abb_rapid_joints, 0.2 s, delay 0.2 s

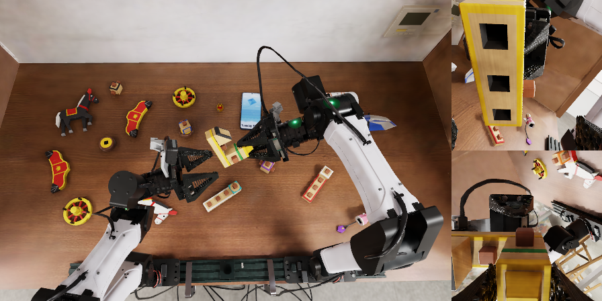R joints 13 93 86 -75 -67 37, 265 -29 281, -15 91 -39, -41 -41 -81, 31. L joints -11 62 18 57 62 -42, 230 53 271, 28 -95 10, -83 -19 52, 83. Camera 14 29 860, 39 -2 -92, -2 -100 1
T_ROB_R: MoveAbsJ [12.7,92.7,85.5,-74.7,-67.1,36.8], vmax, fine, tool0;
T_ROB_R: g_MoveTo 30.8;
T_ROB_L: MoveAbsJ [-10.8,62.2,17.8,56.6,62.4,-42.0], vmax, fine, tool0;
T_ROB_L: g_MoveTo 82.5;

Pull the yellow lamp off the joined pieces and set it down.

T_ROB_R: MoveAbsJ [12.6,90.8,85.6,-74.9,-69.1,37.5], vmax, fine, tool0;
T_ROB_R: g_MoveTo 0.0;
T_ROB_L: MoveAbsJ [-13.6,63.1,20.3,54.8,59.7,-39.3], vmax, fine, tool0;
T_ROB_L: g_MoveTo 82.0;
